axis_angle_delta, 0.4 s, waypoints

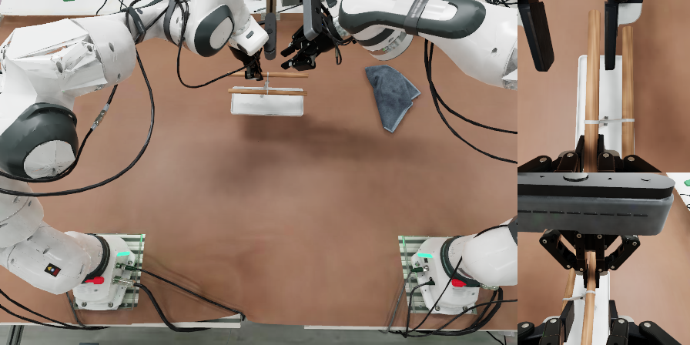R 526 -35 305, 1 72 -69, 100 -1 0, 40. L 522 41 240, -1 -28 -96, -100 3 0, 15. Camera -54 27 1029, 32 2 -95, 1 -100 -1

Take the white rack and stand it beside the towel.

right position: -0.3 -0.3 0.1; rotation: -0.82 -0.58 0.03 0.2; gripper: 3.9
left position: -0.1 0.1 0.0; rotation: -0.68 -0.53 0.50 0.4; gripper: 0.0
